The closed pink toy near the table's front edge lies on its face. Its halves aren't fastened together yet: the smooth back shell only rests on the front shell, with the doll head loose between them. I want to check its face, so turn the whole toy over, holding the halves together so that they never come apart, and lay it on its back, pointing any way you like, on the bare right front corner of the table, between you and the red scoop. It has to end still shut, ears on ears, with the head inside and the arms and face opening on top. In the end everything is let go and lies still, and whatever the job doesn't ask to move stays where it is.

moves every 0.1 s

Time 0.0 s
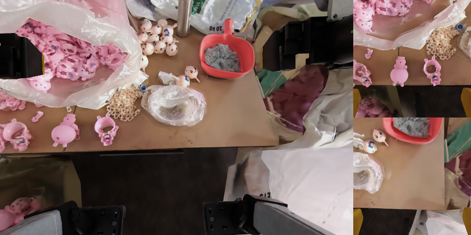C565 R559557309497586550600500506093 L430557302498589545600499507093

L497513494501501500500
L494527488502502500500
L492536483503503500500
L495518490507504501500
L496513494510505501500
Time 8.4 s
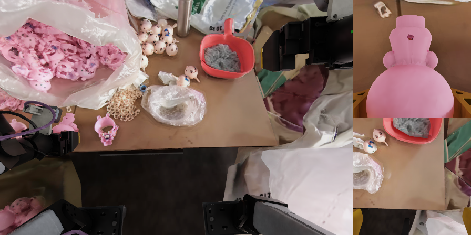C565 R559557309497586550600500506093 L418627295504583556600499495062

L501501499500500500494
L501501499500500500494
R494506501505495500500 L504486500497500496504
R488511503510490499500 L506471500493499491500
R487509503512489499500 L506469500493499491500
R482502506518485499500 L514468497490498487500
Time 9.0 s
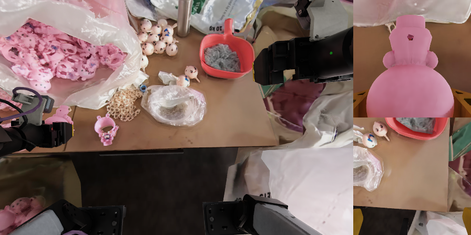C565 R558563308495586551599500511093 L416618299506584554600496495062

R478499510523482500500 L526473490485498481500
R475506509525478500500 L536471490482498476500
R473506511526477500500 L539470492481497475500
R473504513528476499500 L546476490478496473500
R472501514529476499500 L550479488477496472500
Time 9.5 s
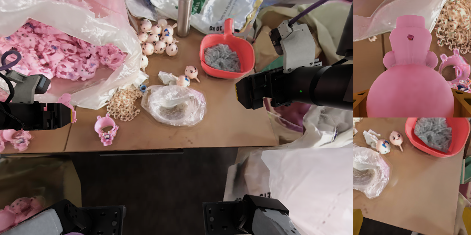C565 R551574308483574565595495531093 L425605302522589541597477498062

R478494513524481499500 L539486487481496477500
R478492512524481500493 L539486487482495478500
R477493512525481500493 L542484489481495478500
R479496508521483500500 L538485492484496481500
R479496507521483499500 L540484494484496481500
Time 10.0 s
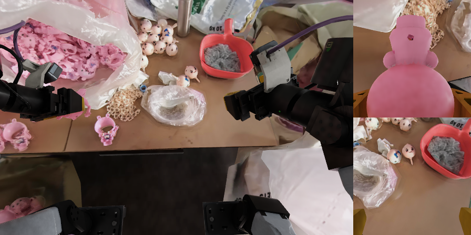C565 R545580310471562573588488546087 L437599303538588527591459505062

R477493509524481499500 L543484493482495480500
R479494506521483499500 L539485493484496481500
R478495505522482500494 L542484494483496480500
R477493506524481500494 L544484494482495480500
R478493505522482500500 L541486495483496481500
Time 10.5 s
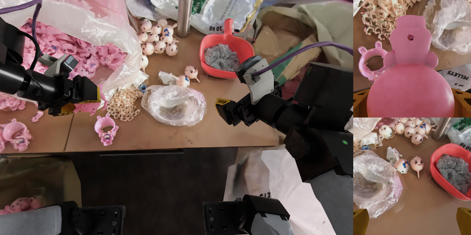C565 R540586312459550576580479557081 L451594306552584516583446513062

R478493505523482499500 L543485495483495481500
R477491505525481499500 L543485496482495480500
R479493504522483499500 L540485496483496482500
R477494504522482499494 L542485497482496481500
R476494505523481499494 L544485497481495480500
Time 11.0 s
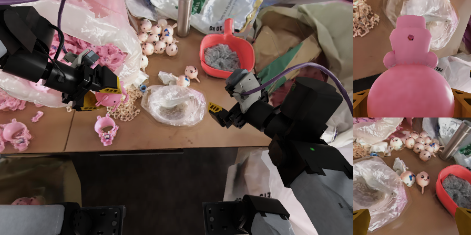C565 R535590314447537576569467564077 L465590308565576506573435522062

R478495503521482500500 L540486497482495482500
R478495503522481500500 L542486498482495481500
R476492503524480499500 L543486501481495480500
R479491502522483499500 L537487502484496482500
R477491501523482499500 L539487505484496481500
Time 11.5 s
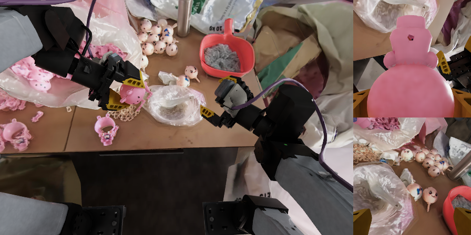C565 R529595316434526571558457569076 L480588309577564495560429537062

R476489501525481499500 L540486508485495480500
R479490500522483499500 L534487507487496483500
R479489499522483499500 L533488507487497483500
R480486499522484499500 L530488508488496483500
R481490499520484499500 L529489508488497483500
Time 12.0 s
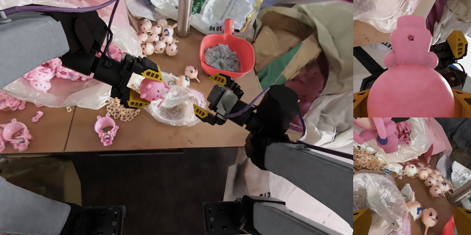C565 R523597318423515562546444570076 L492586311586550490548427549062

R484489498517487500500 L523491505490498486500
R486487498517488500500 L519494503490498487500
R486485499516489500500 L516495503490498488500
R487487499514489499500 L515496501490498489500
R488487500513490499500 L514499499490499490500
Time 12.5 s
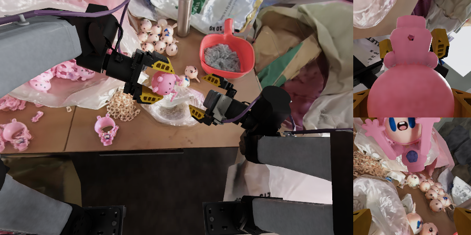C565 R519597319417509555538437567076 L499584314591540490539426554062

R489487502513491499500 L512502497490500490500
R490489502511491500500 L511502497490500491500
R490490502511492500500 L511503497490500491500
R491490501510493500500 L509503497491500492500
R492490500508494500500 L506503496493500493500
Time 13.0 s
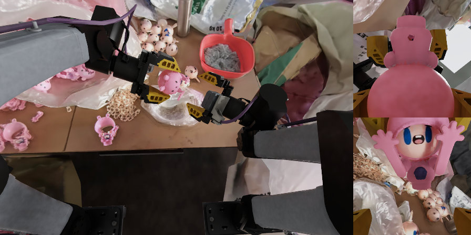C565 R517596319414505551534432565076 L502584315593534489534426559062

R494490500507495500500 L503502496494501495500
R495491500506496500500 L502503495494501495500
R495493500505496499500 L502502494495501496500
R495494500504496499500 L501502494495501496500
R496495501503497500500 L501503495495501497500
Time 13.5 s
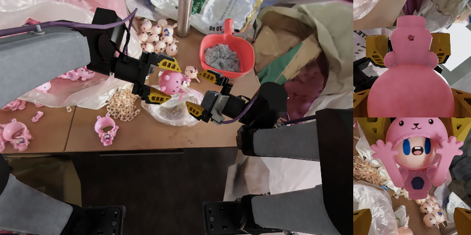C565 R516594320413503548532429562076 L503584314594531488531427561062

R498498500 L501502496497501498500
L500502497
L500501498
hold
hold
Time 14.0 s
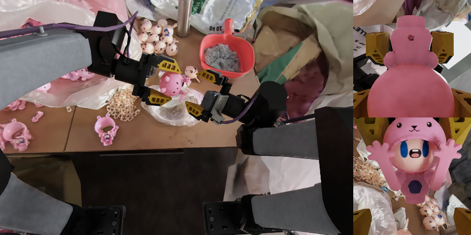C565 R516594319412502547531428562076 L503584314595529487531428562062

hold
R495498506501500501500
R490497511502500502500
R491498511502501502500
R492498511500502502500
R493498511500504502500
